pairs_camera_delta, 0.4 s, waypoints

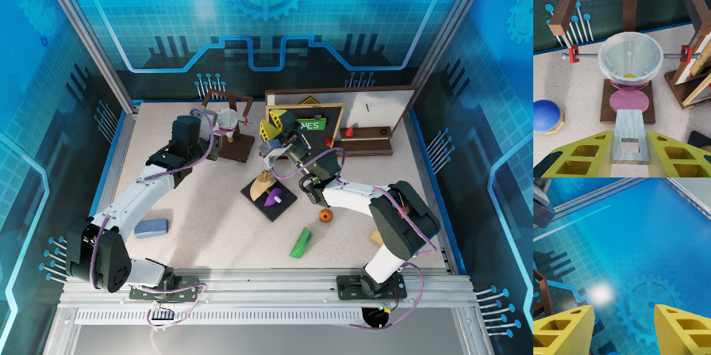R 7 -154 786, -66 -75 -4, 52 -42 -75, 41. L -166 -121 908, 23 -41 88, 96 24 -15, 21. Camera 961, -1 -50 -87

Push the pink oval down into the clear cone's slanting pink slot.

R: position x=-1 y=+1 z=+1 rotation rx=+0.2 ry=+0.0 rz=-0.1 grip=+1 | L: position x=+3 y=-6 z=+3 rotation rx=+1.0 ry=+0.4 rz=-0.3 grip=-6
